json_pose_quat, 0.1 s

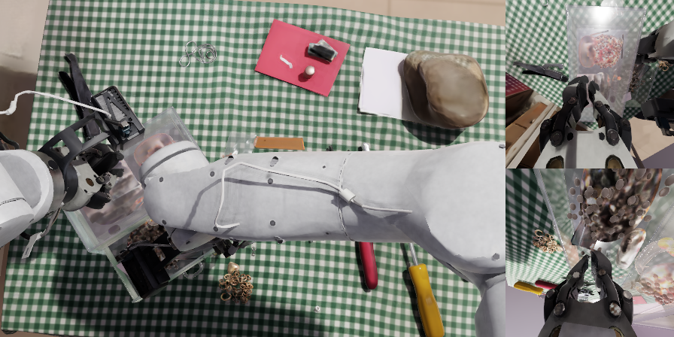R 280 50 24, -8 -4 -100, 80 60 -9, 5. L 342 186 104, 28 -32 -90, -76 -65 -1, 0. Camera 215 -13 941, 17 1 -99, 7 -100 0
{"right": {"position": [0.280, 0.050, 0.024], "rotation": [0.027, -0.448, -0.893, 0.038], "gripper": 0.005}, "left": {"position": [0.342, 0.186, 0.104], "rotation": [0.090, 0.885, -0.410, 0.202], "gripper": 0.000}}

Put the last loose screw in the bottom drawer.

{"right": {"position": [0.279, 0.049, 0.021], "rotation": [0.026, -0.445, -0.894, 0.042], "gripper": 0.018}, "left": {"position": [0.340, 0.186, 0.101], "rotation": [0.090, 0.886, -0.411, 0.196]}}
